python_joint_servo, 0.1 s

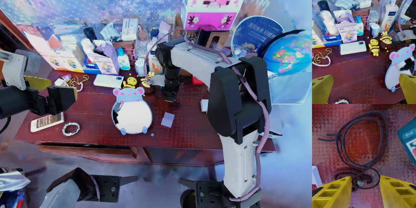R joints 27 130 107 -69 0 -52, 381 -46 35, -4 -2 -100, 98 -18 -3, 38. L joints 34 56 61 -57 42 33, 254 279 260, 76 -29 -58, -30 -95 8, 92. Camera 54 -3 556, 47 4 -88, 5 -100 -2
right.servo_j([0.475, 2.269, 1.868, -1.212, 0.003, -0.912])
right.gripper.move(0.038)
left.servo_j([0.592, 0.969, 1.064, -0.989, 0.725, 0.585])
left.gripper.move(0.092)

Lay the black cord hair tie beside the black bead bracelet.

right.servo_j([0.379, 2.249, 1.927, -1.263, 0.008, -1.024])
right.gripper.move(0.035)
